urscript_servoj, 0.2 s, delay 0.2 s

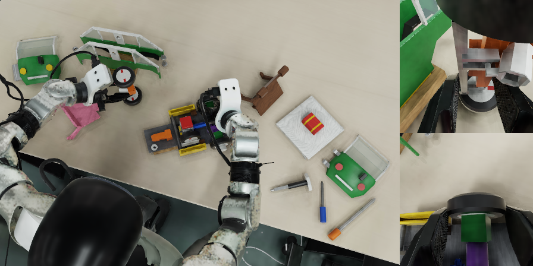R joints -57 -16 13 31 27 57 27, 397 -17 34, 45 63 -63, 57 -75 -34, 52. L joints -44 70 -57 24 -62 -5 -37, 356 184 48, 59 -64 -49, -75 -66 -3, 31. Camera 55 -128 928, 28 11 -95, 36 -93 0
servoj([-0.9951, -0.2872, 0.2243, 0.5323, 0.4725, 0.9921, 0.4755]) # right
rq_move(95) # right
servoj([-0.7714, 1.2235, -0.9997, 0.4151, -1.0787, -0.0915, -0.6420]) # left
rq_move(158) # left

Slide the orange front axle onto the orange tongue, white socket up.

rq_move(222) # right
servoj([-0.7792, 1.2204, -1.0071, 0.4119, -1.0771, -0.0764, -0.6372]) # left
rq_move(255) # left
